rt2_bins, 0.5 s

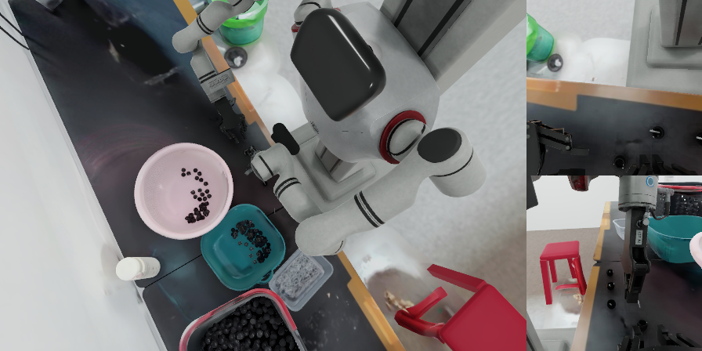R 218 -156 47, -2 87 -50, 100 2 0, 23. L 206 -69 33, -7 -35 -94, -13 93 -34, 8. Camera 346 219 1046, -13 -22 -97, -86 50 0

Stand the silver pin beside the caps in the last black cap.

0 128 125 128 128 128 128 166 130 126 127 147 107 60 231
